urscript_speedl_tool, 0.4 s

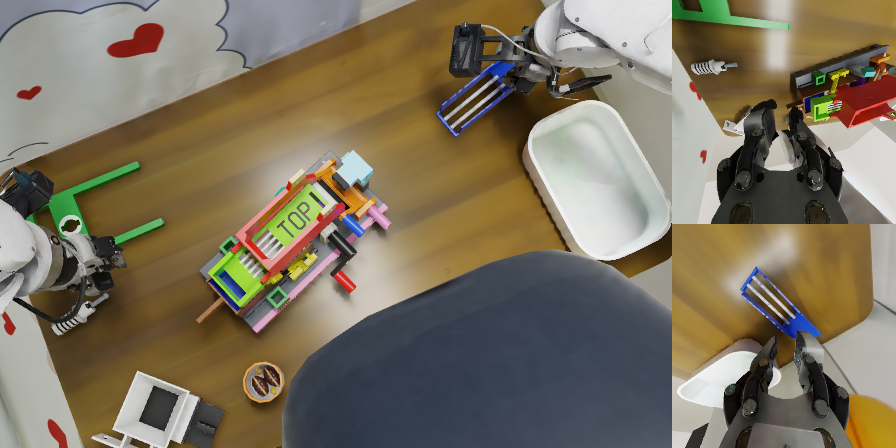R 266 904 441, -15 97 20, 13 -18 98, 24. L -296 829 127, 21 97 12, 83 -24 50, 16. Camera 1030, 0 98 21, 100 0 0

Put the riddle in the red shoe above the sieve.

speedl(in_tool([-0.056, 0.020, 0.041, 0.02, -0.22, -0.67]), a=5) # right
rq_move(203) # right
speedl(in_tool([0.001, -0.001, 0.000, 0.00, 0.00, 0.00]), a=5) # left
rq_move(221) # left
